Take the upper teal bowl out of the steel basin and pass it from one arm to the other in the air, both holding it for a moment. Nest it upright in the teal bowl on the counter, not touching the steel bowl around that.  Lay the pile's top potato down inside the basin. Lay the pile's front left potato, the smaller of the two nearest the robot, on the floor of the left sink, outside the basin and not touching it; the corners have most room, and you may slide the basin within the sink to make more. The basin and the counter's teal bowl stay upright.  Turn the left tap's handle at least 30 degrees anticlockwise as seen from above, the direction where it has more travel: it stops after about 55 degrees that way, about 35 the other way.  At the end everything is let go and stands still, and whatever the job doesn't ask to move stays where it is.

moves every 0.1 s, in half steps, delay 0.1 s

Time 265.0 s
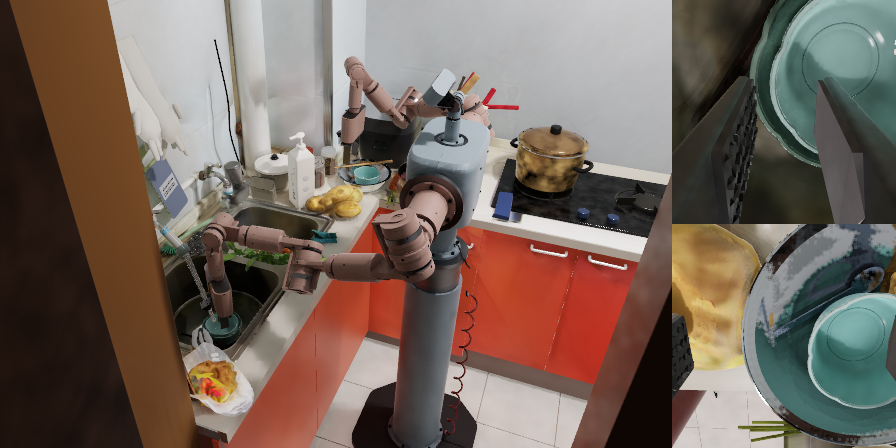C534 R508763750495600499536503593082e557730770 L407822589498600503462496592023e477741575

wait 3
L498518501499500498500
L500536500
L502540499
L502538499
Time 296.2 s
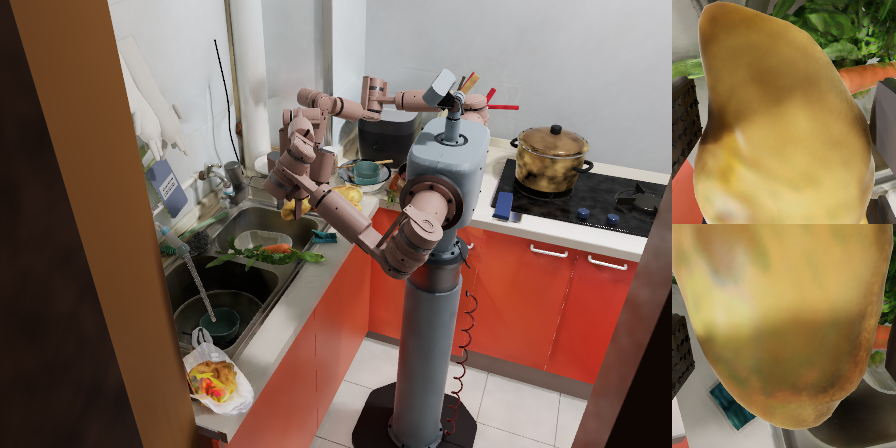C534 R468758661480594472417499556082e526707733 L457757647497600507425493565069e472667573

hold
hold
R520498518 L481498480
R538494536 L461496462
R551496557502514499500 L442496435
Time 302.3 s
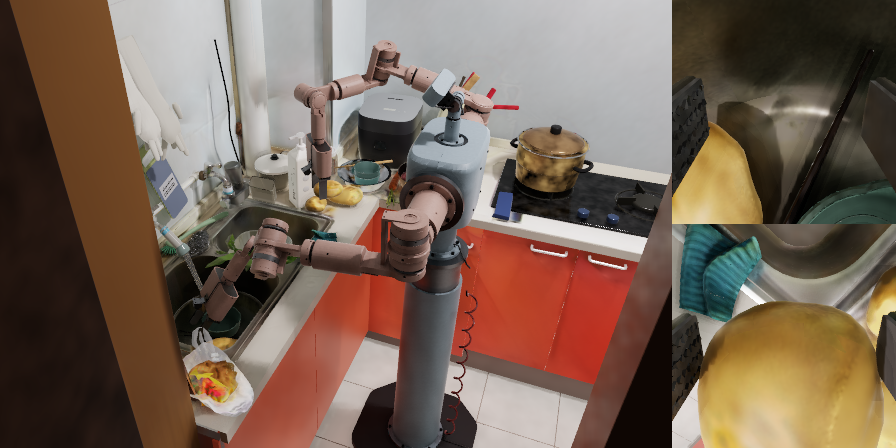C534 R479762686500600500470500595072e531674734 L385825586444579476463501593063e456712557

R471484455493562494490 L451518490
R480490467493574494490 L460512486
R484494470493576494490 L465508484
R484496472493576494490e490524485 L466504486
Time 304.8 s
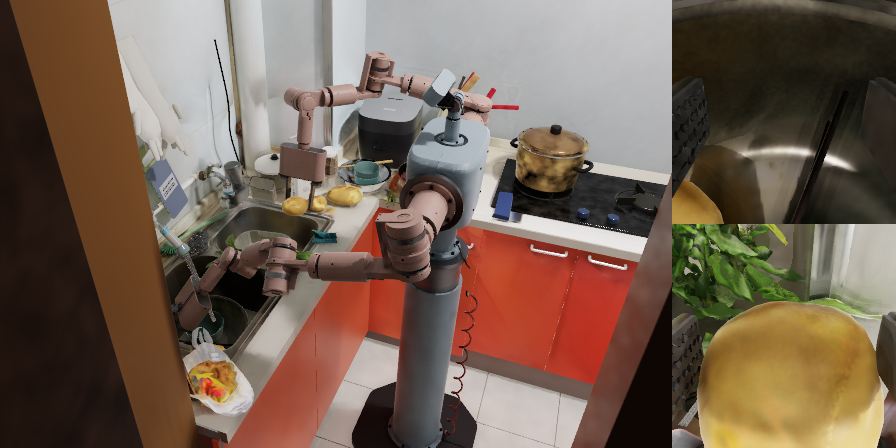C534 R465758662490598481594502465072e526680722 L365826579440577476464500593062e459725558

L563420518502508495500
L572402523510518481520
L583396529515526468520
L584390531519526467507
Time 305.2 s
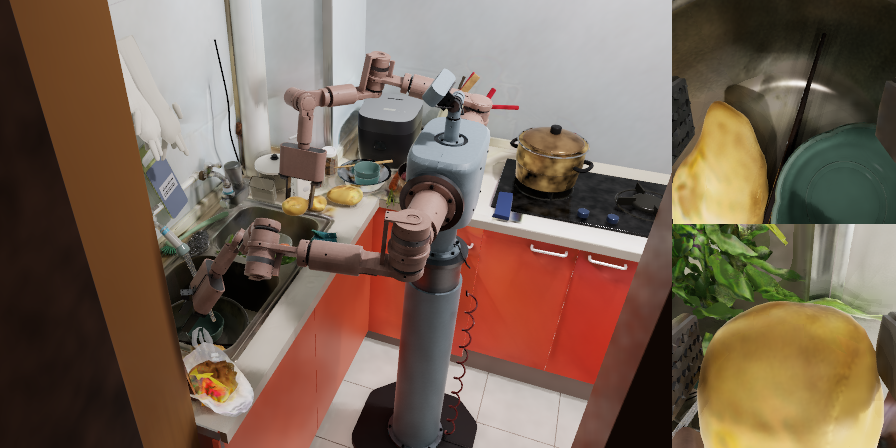C534 R465758662490598481594502465072e526680722 L381811584447584485474500597078e452702546

L586392532519526467500
L586394537519524467500
L586396543519524467500
L587400549513514480500
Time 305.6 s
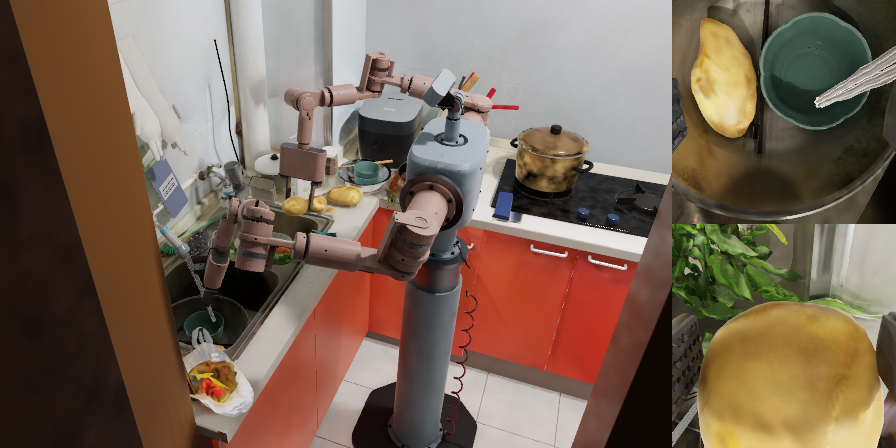C534 R465758662490598481594502465072e526680722 L402788592472596507497492600081e451682530

L586402554506502493500
L587404560
L584404565
L585406567
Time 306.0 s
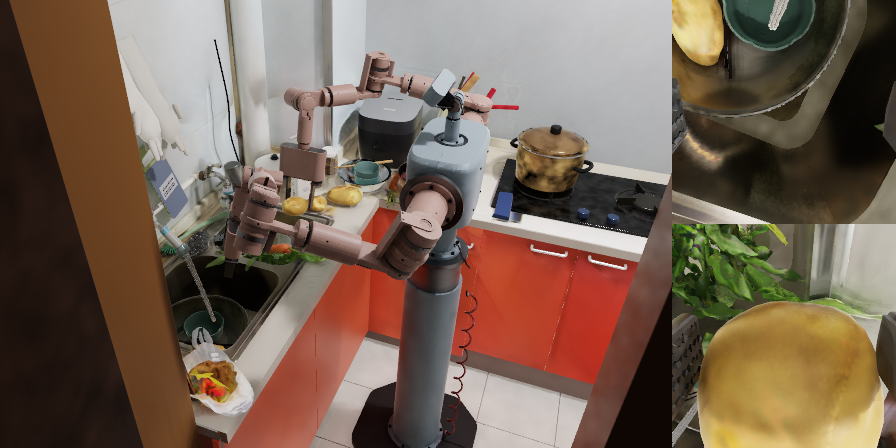C534 R465758662490598481594502465072e526680722 L417771602476597509496489599081e455671530

L586406569
L586408569
L587410571
L577428568500484496500
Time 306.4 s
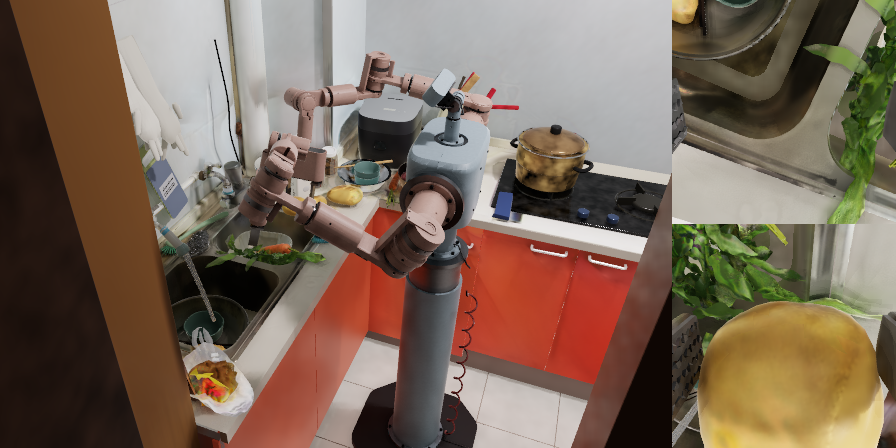C534 R465758662490598481594502465072e526680722 L435752616476597509497489599081e462658540

L568444567502468488500
L554468558503448480500
L544484549505432474500
L536496546505426474500
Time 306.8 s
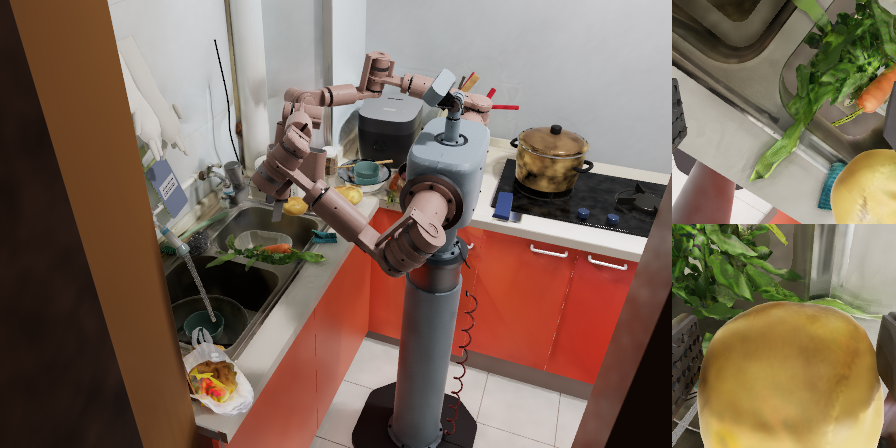C534 R465758662490598481594502465072e526680722 L448742628484599506465489593081e470653555

L532504547504426473500
L528506543503436475500
L525506535504444479500
L519504525503462486500
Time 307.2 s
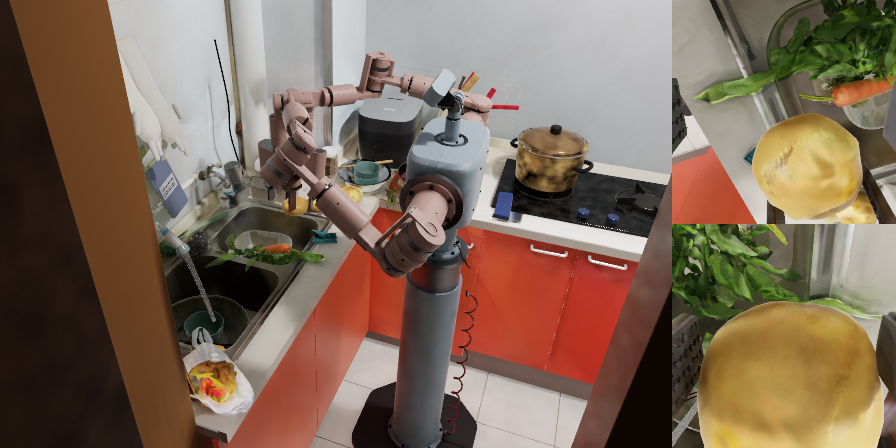C534 R465758662490598481594502465072e526680722 L454742637500600505422497563081e473656566

L510502515501478491500
L505500507500490496500
hold
hold
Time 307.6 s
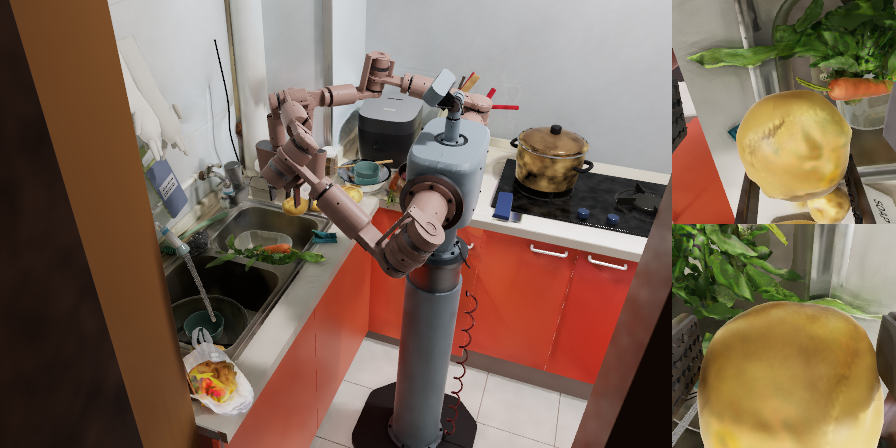C534 R465758662490598481594502465072e526680722 L456742640505600507414501551081e474658569

hold
L506520515
L511540528
L514548529
L512548525
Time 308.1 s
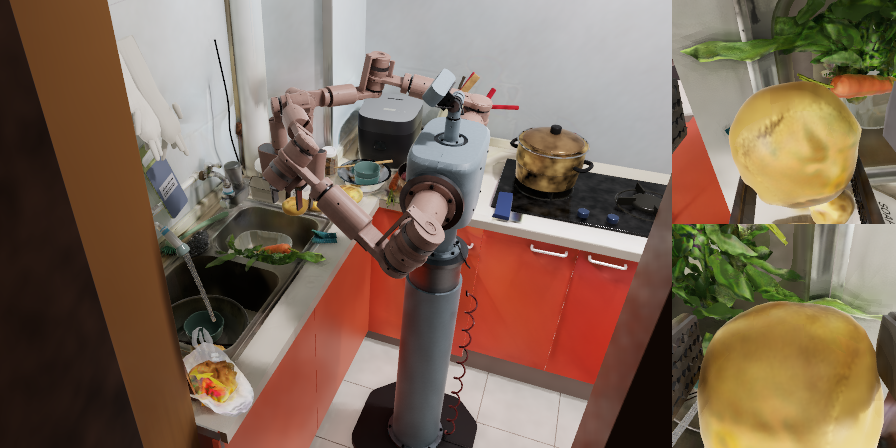C534 R465758662490598481594502465072e526680722 L457747643505600506414501551081e474661572

L509542518
L507538512
L502520506502498499463
L501506502502500499463
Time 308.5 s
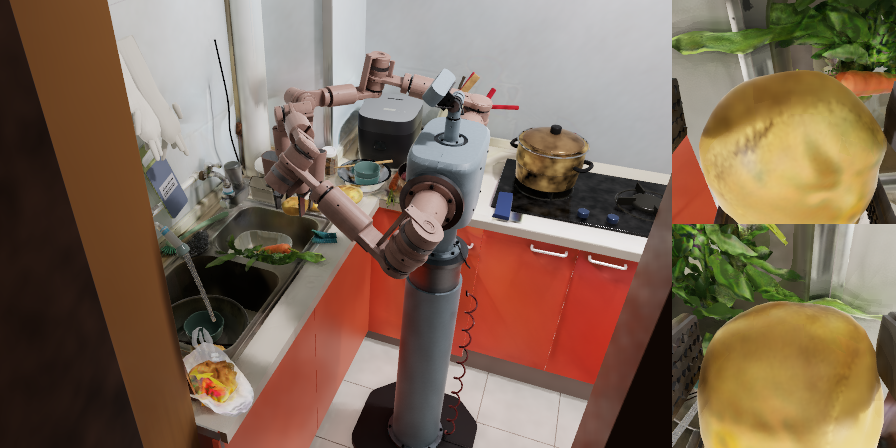C534 R465758662491598481594502466072e526680722 L459755647505600507414501550078e474665575

L502500499500500500471
L500500500500500500471
L500500500500500500471
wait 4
R500500500500500500514
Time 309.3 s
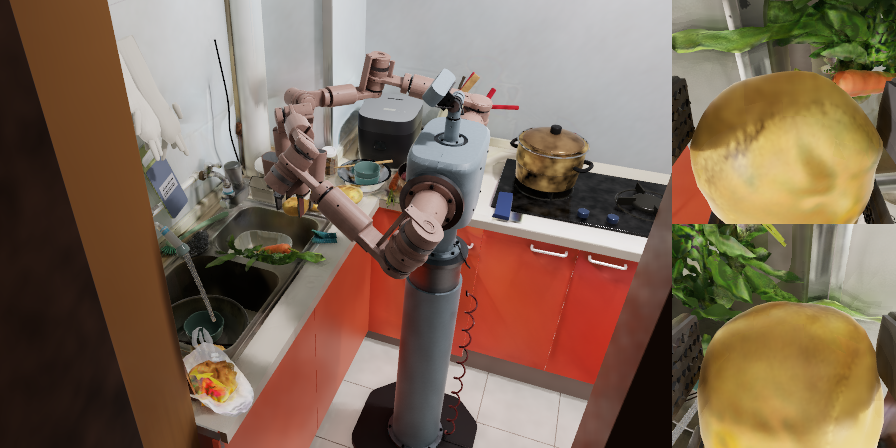C534 R465758662491598481594502466072e526680722 L459755647505600507414500550075e474665575

R500500500500500500510
R500500500500498500506
hold
hold
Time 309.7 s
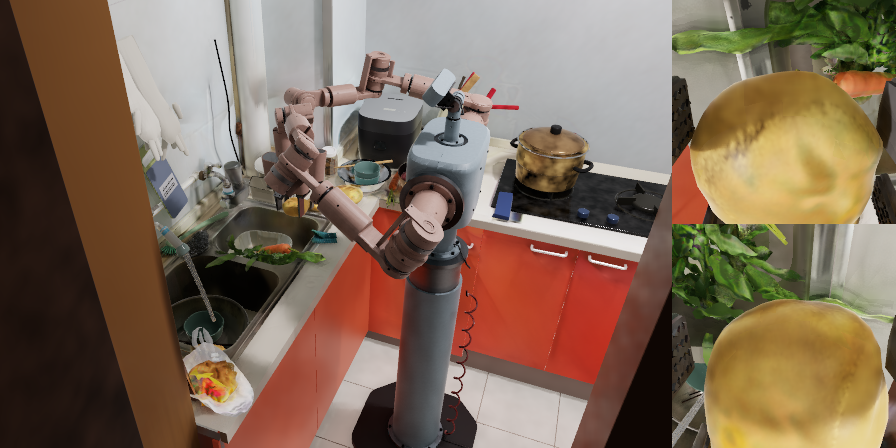C534 R465758662491598481594502465082e526680722 L459755647505600507414501550075e474665574

hold
R511500522 L488496475
R522500543 L476490451
R538486562 L449502432500516500490
R548472571 L430518423502534499490
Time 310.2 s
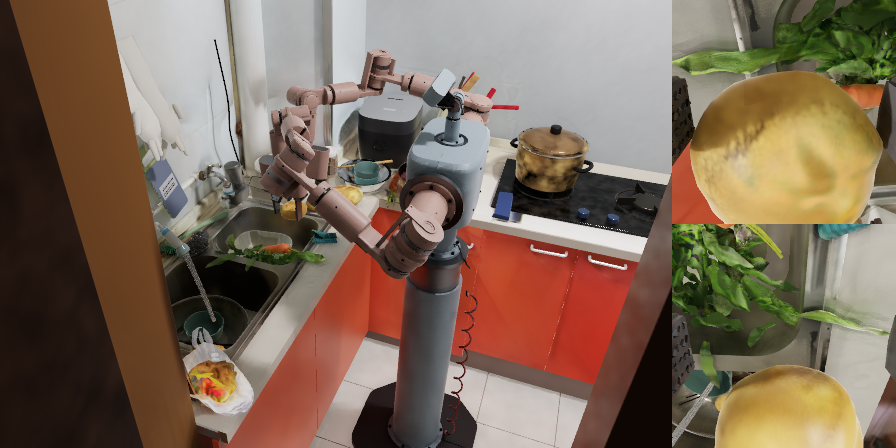C534 R468758666491598481594502466082e528679729 L456755640506600506415501553075e470664569

R561452577 L419540416501546497490
R570438577 L409556414501556497490
R565438571 L416572420502558495490
R557444561e553476567 L424580425502558495490
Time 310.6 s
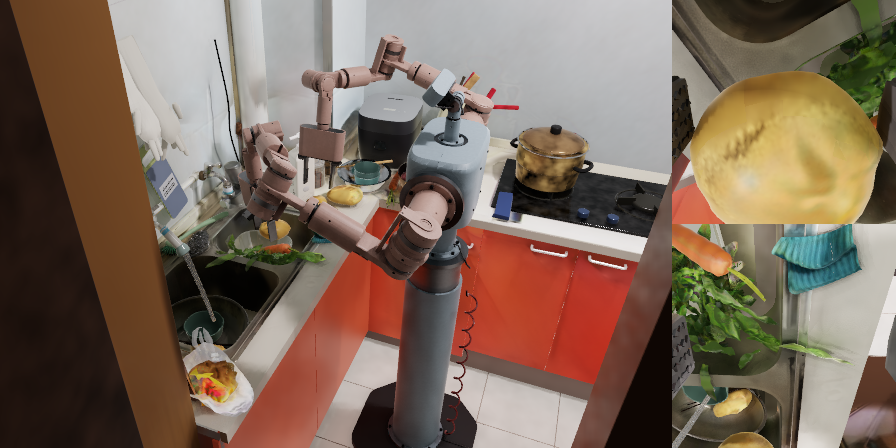C534 R483747683491598481594502466082e538672746 L437765622510599505447501585075e460674557

R541460544e538486547 L443602439501536497490
R526472528 L457618453499512498490
R512488514 L481632469
R502496506 L494638481
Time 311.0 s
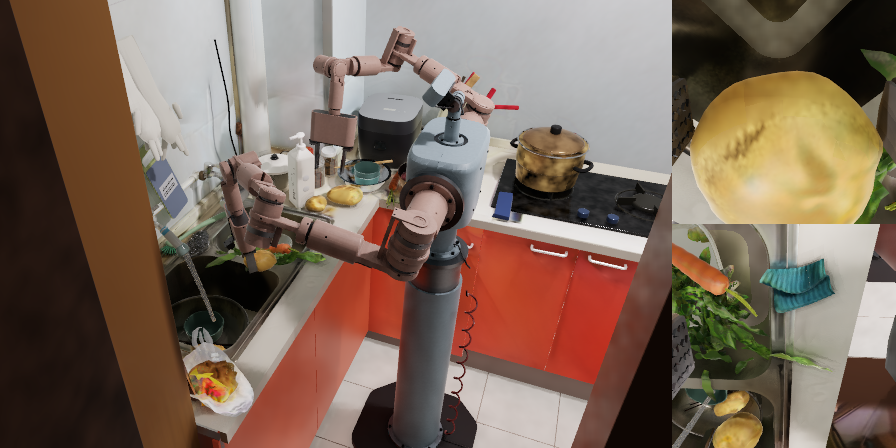C534 R489741689491598481594502466082e544669754 L428785612511599503463502593075e455688553

L503628486
L504616490
L504602494
L503592497
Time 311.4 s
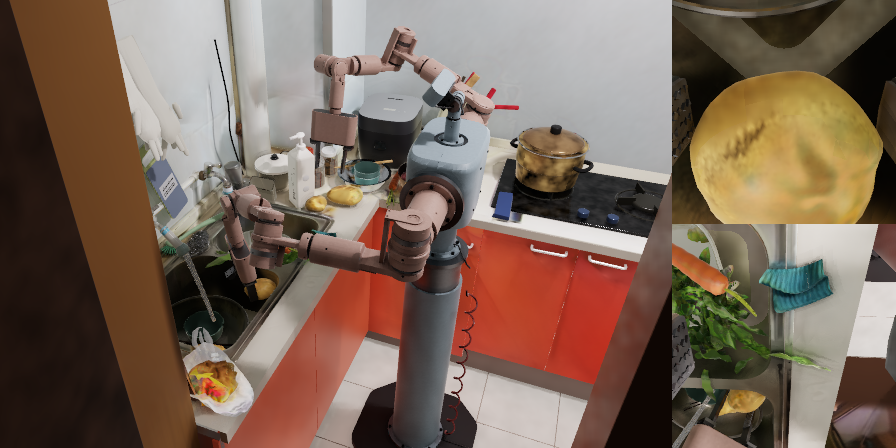C534 R489741689491598481594502466082e545669754 L427810610512599503462502593075e454703554

Re506486500 L502584499
Re508484499 L499578498
L497572497
L497568497
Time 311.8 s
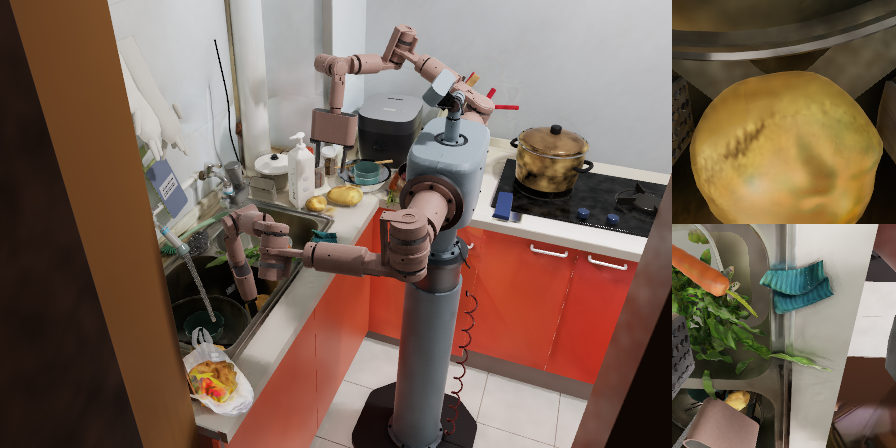C534 R489740689491598481594502466082e546667754 L426828609512599503463502593075e457716559

L497552499
L500536500
L499528498
L497524499
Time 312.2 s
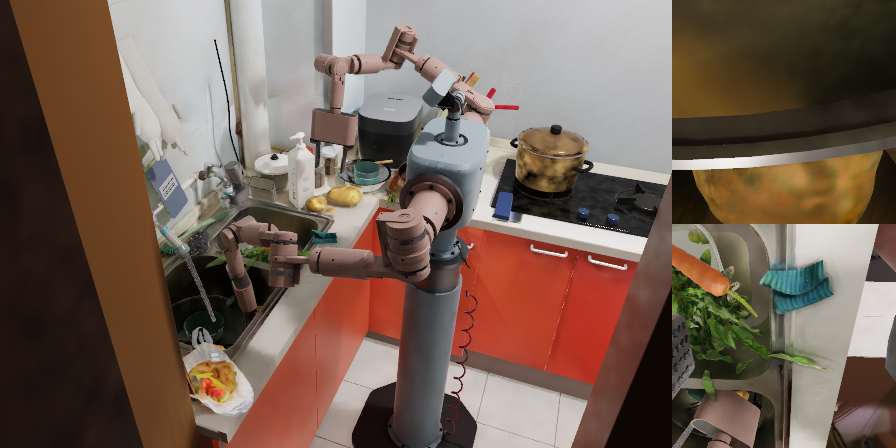C534 R489740689491598481594502466082e546667754 L425836609512599503463502593075e461724563

L500514500500500500514
Re506490498 L503506503500500500508
Re506490498
hold
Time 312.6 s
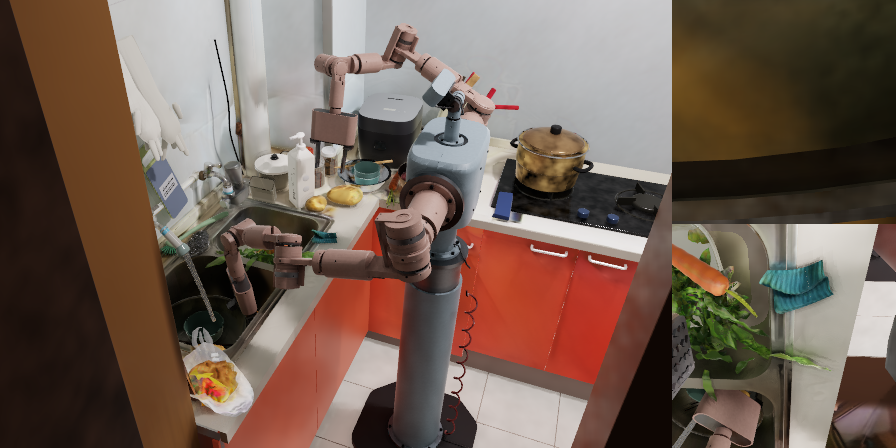C534 R489740689491598481594502466082e546666754 L425838609512599503463502593083e464728565

hold
hold
hold
hold
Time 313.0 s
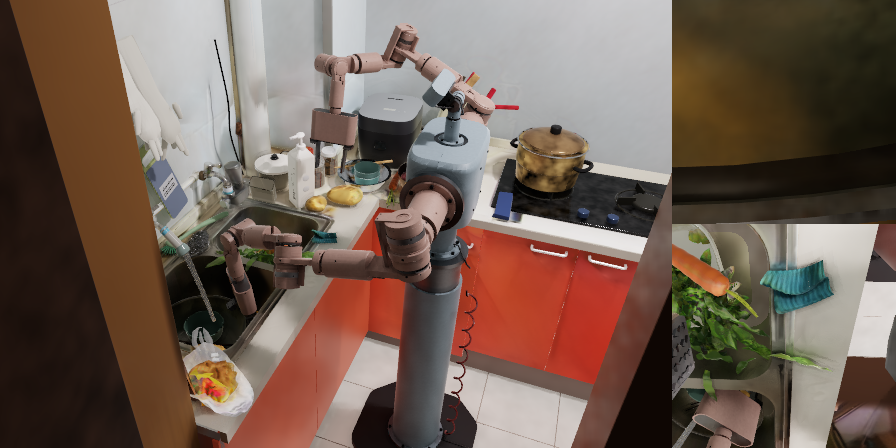C534 R489740689491598481594502466082e546666754 L425838609512599503463502593083e463727565

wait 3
L502470499
L500442500
L490414497
L492402497
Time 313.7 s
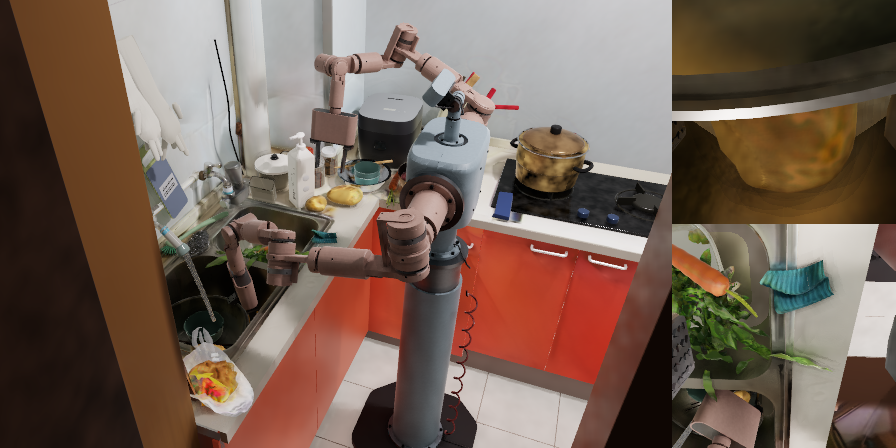C534 R489740689491598481594502466082e546666754 L426831609513599503463502593082e459720560

L495382493
L496370491
L496360491
L498356490
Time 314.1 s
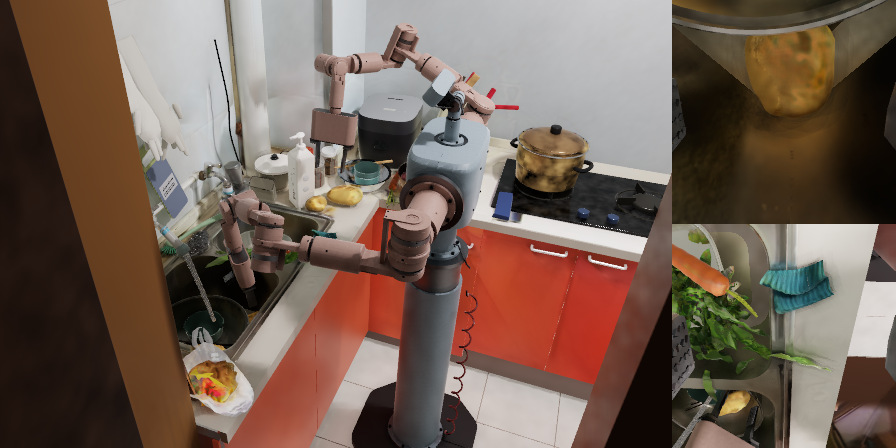C534 R489740689491598481594502466082e546666754 L426807608512599502463502593082e454702552

L499364492
L499374492
L500410494
L499440498
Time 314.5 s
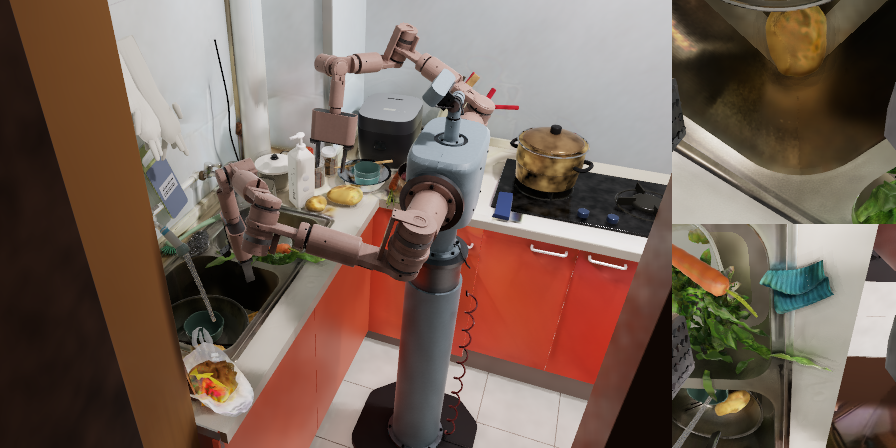C534 R489740689491598481594502466082e546666754 L426781606512599503463502593082e453686547

L500472500
L502492499
hold
hold
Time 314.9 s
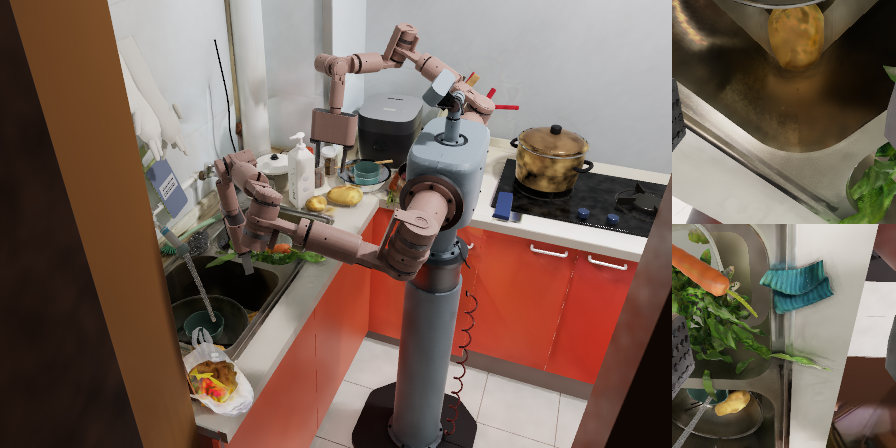C534 R489740689491598481594502466082e546666754 L427776606512599503463502593082e454682546

hold
hold
hold
hold
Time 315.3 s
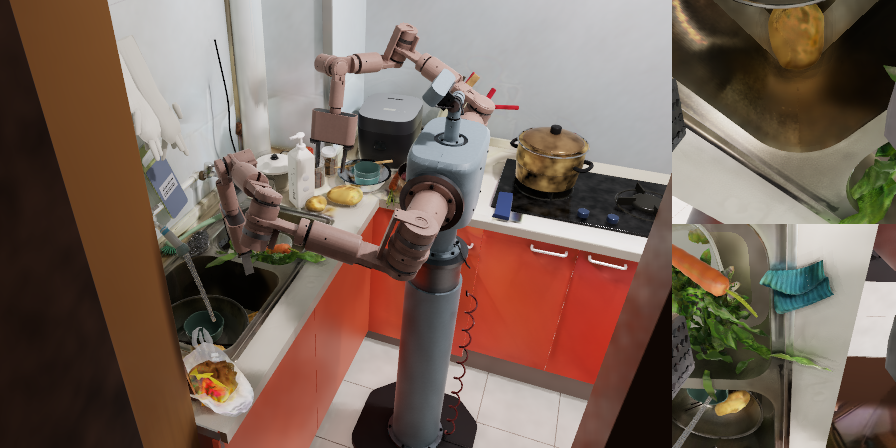C534 R489740689491598481594502466082e546666754 L427776606512599503463502593082e454682546

hold
hold
hold
hold
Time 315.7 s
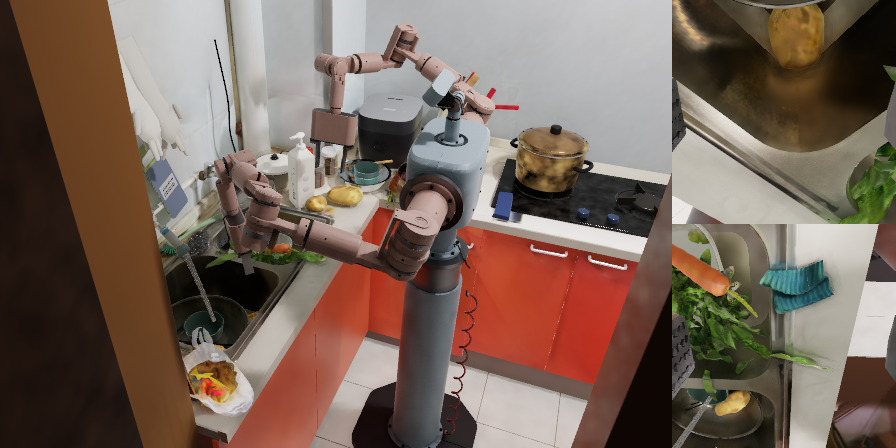C534 R489740689491598481594502466082e546666754 L427776606512599503463502593082e454682546

hold
hold
hold
hold
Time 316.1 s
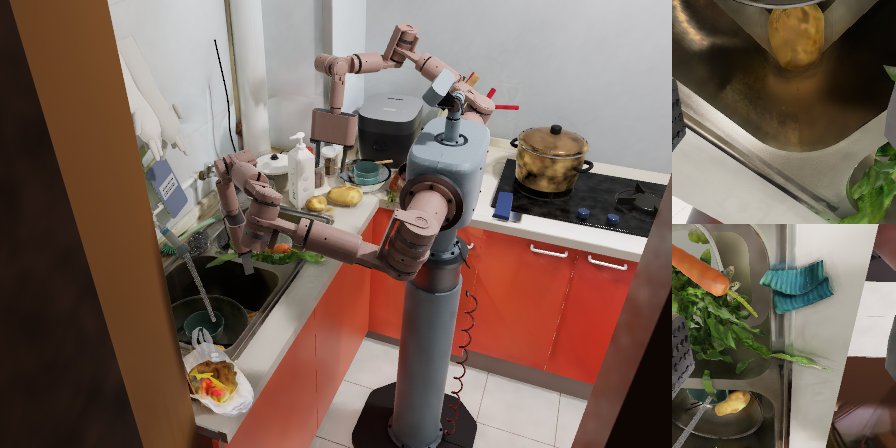C534 R489740689491598481594502466082e546666754 L427776606512599503463502593082e454682546

done
